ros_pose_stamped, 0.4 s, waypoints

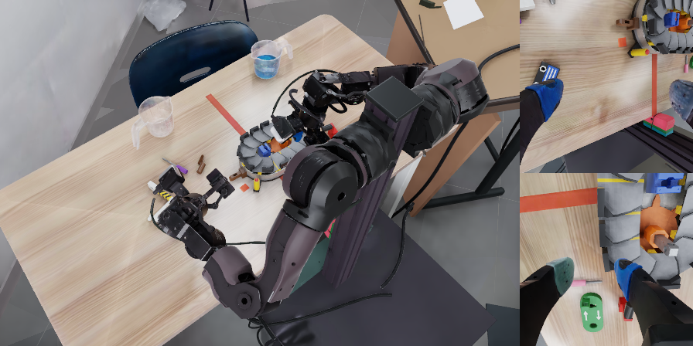R 248 -42 109, 3 15 -99, 99 -10 1, 35. L 239 242 156, 41 -51 -75, -8 -84 53, 92. Camera -261 462 1105, 43 -31 -85, -59 -81 0
right_pose: {position: {x: 0.2483, y: -0.0425, z: 0.1088}, orientation: {x: -0.740, y: -0.669, z: -0.060, w: 0.045}}
right_gripper: {position: 0.0354}
left_pose: {position: {x: 0.2386, y: 0.2419, z: 0.1562}, orientation: {x: 0.936, y: 0.023, z: 0.212, w: 0.280}}
left_gripper: {position: 0.0925}

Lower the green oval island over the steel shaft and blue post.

right_pose: {position: {x: 0.2110, y: -0.1723, z: 0.0728}, orientation: {x: -0.731, y: -0.682, z: -0.001, w: 0.003}}
right_gripper: {position: 0.0355}
left_pose: {position: {x: 0.2388, y: 0.2418, z: 0.1564}, orientation: {x: 0.936, y: 0.023, z: 0.213, w: 0.280}}
left_gripper: {position: 0.0928}
